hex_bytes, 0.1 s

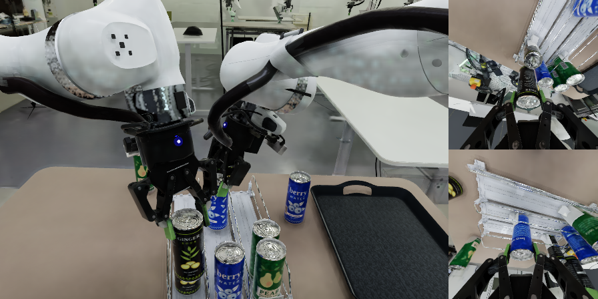R -10 419 606, -34 93 -16, 42 0 -91, 52. L -50 348 386, 23 93 -29, 80 -1 60, 52. Camera 554, 1 47 88, 100 -2 0

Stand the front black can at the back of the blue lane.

800800800800800800DCB7DB7FB7A6800800800DB5
